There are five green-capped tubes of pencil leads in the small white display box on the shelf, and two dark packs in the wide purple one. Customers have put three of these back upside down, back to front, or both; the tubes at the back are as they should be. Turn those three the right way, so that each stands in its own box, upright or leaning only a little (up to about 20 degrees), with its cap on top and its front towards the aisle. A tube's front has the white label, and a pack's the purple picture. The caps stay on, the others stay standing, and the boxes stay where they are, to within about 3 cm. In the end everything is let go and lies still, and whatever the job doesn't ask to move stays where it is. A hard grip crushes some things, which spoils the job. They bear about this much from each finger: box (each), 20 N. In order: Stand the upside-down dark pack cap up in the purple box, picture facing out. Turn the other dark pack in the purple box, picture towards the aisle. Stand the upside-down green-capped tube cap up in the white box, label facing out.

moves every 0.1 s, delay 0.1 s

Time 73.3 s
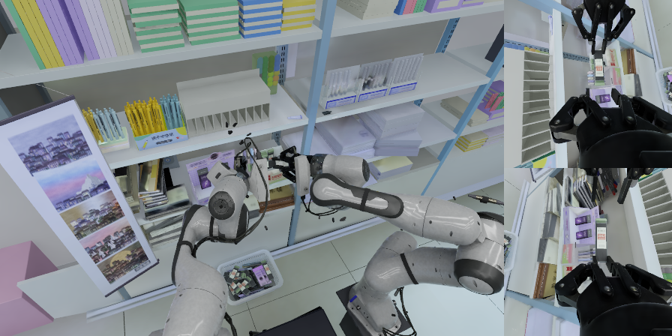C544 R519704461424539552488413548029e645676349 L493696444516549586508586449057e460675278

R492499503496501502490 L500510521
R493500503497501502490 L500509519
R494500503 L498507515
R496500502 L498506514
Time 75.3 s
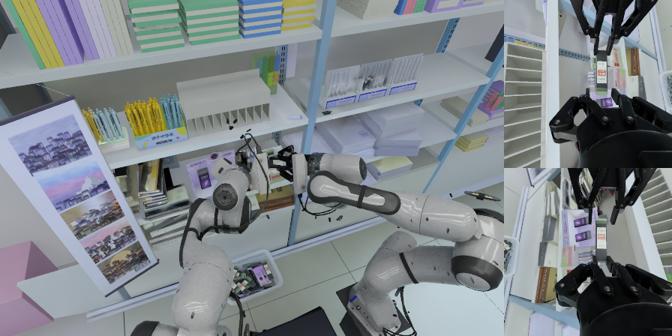C544 R517704461424539551490415551029e643675351 L494701454515550585512585448057e463670288

L500501498
L500501498
L500501498
L500501498
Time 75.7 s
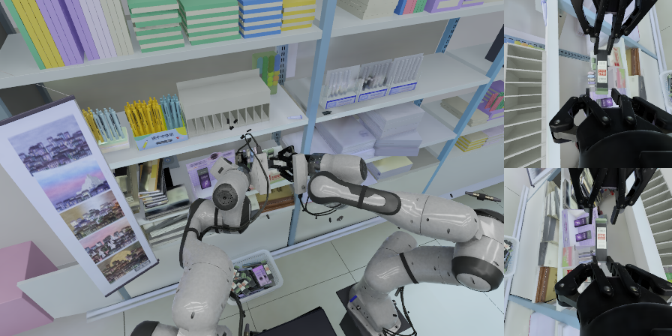C544 R517704461424539551490415551029e644675351 L494701454515550585511585448057e463670288

hold
hold
hold
hold
L500499498500500500460
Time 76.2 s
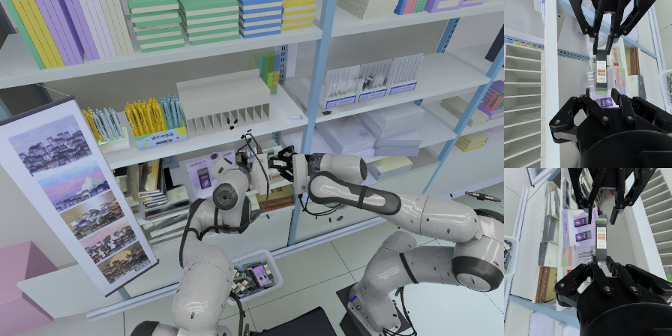C544 R517704461424539551490415551029e644675351 L494701454515550585510585448057e463670288

L500499499500500500460
L500500499500500500460
L500500499500500500460
L500501500500500500467
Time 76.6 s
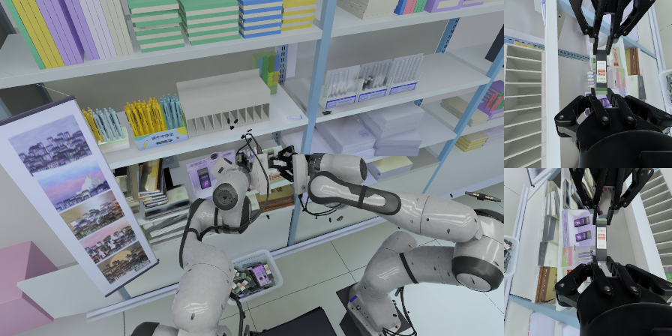C544 R517704461424539551490415551029e644675351 L494701453515550585510585448031e463671288

L499500500501500500471
L499500500501500500472
L499500500501500500471
hold
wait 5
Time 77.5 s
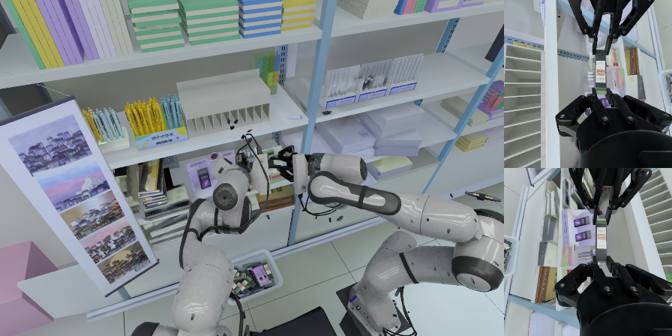C544 R517704461424539551490415551029e644675351 L494701453515550585510585448029e463671288

hold
hold
hold
hold
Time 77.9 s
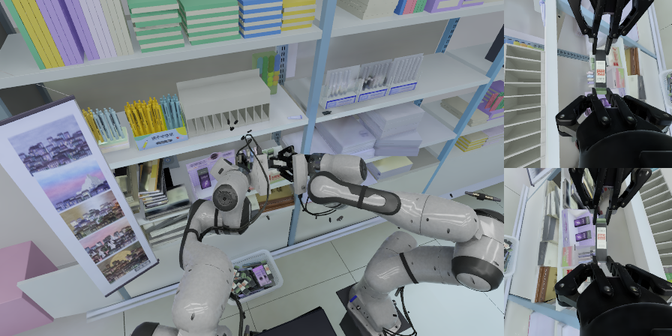C544 R517704461424539551490415551029e644675351 L494701453515550585510585448029e463671288

hold
R500500500499500500520
R500500500499500500520
R500500500499500500520
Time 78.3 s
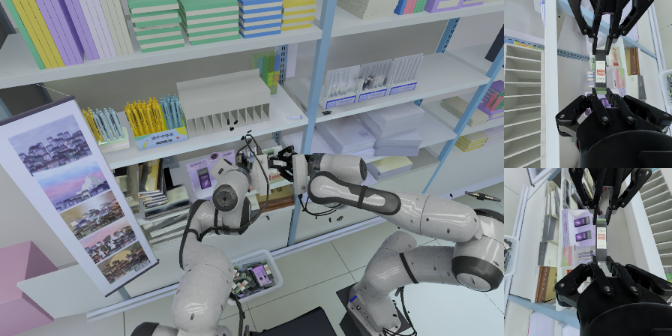C544 R517704461424540551490415551032e644675351 L493701453515550585510585449029e462671288

R500499501499500500513
R501498502 L502501500
R501497502 L503501500
R501497502 L503501500
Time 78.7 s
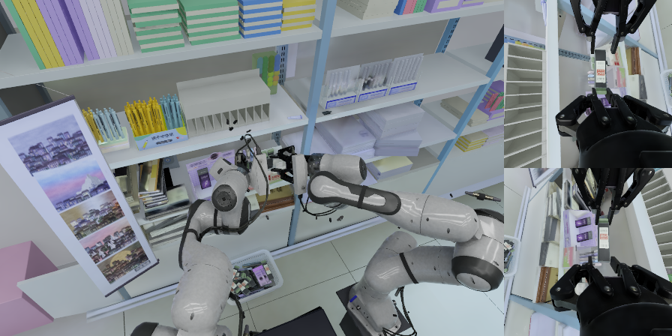C544 R516704461423540550489415552049e644675351 L493701453515549586510585449029e462671288

R501497502 L502501500
R501498502 L502501500
hold
hold
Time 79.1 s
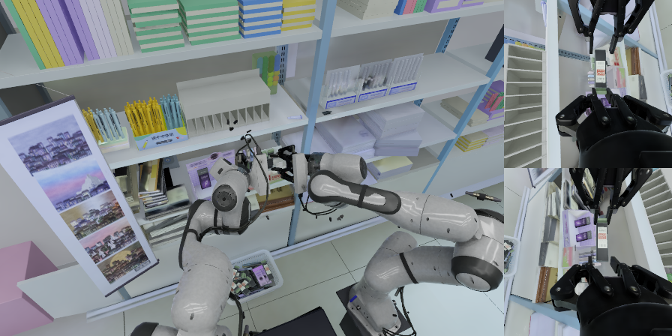C544 R517704461423540550490415552049e643675351 L493701453515549586510585449029e462671288

hold
R511495492
R522489486
R536487486507498495500 L502502501502502504490
